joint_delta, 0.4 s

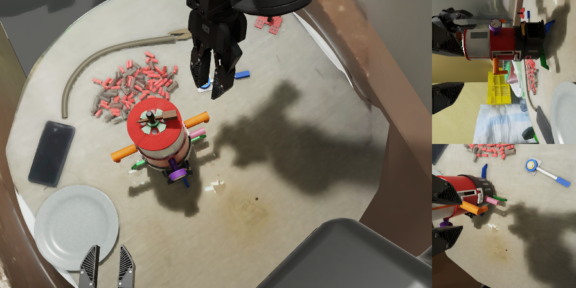R joints -116 -43 128 -100 123 -26 -59, 400 -141 246, -28 34 -90, -96 -17 24, 32. L joints -24 85 -97 -122 -155 44 -33, 284 170 212, 79 -59 -15, 60 80 3, 40. Camera 182 20 1005, 17 -13 -98, -61 -79 0

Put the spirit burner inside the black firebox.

R537486514523468446581501 L500500500500500500500501
